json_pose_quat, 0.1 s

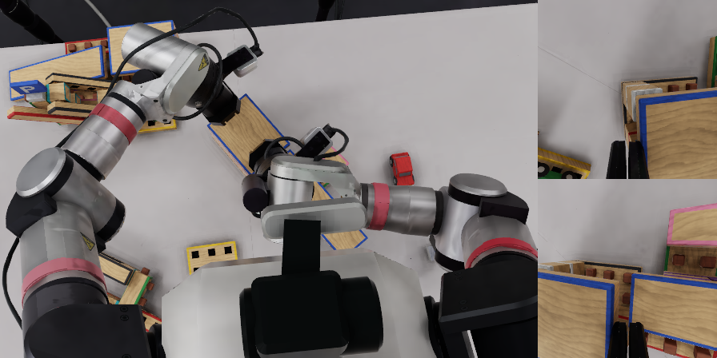R 279 -12 105, 37 2 -93, -75 -58 -32, 0. L 405 78 110, -5 -26 -96, -83 -52 19, 0. Camera 82 21 1224, 15 -2 -99, -10 -100 0
{"right": {"position": [0.279, -0.012, 0.105], "rotation": [0.097, -0.874, 0.448, -0.163], "gripper": 0.000}, "left": {"position": [0.405, 0.078, 0.110], "rotation": [0.128, 0.872, -0.471, 0.041], "gripper": 0.000}}

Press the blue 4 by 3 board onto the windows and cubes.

{"right": {"position": [0.284, -0.005, 0.108], "rotation": [0.111, -0.871, 0.449, -0.166]}, "left": {"position": [0.397, 0.069, 0.108], "rotation": [0.138, 0.869, -0.474, 0.036]}}
